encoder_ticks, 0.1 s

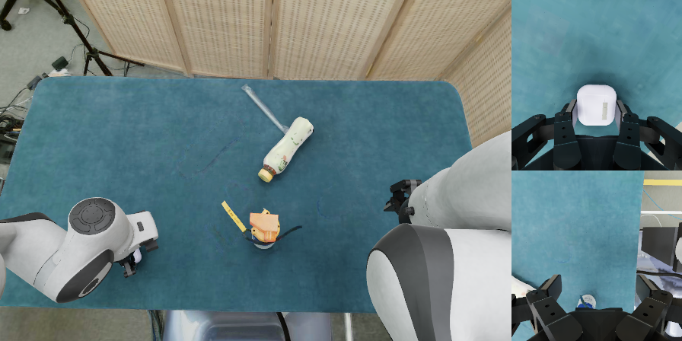R joints -1 -42 0 -154 -1 113 44, 329 -256 317, 1 -2 -100, -100 -1 -1, 85. L joints 22 7 -9 -163 44 162 -12, 311 313 25, -10 18 -98, -89 -46 0, 42. Camera 228 -19 855, 37 1 -93, 3 -100 0
2037,1575,2053,296,2039,3333,2547,85,2298,2127,1949,191,2551,3895,1909,42

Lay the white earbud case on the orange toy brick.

2037,1575,2053,296,2039,3333,2547,85,2295,2130,1950,194,2553,3895,1904,2
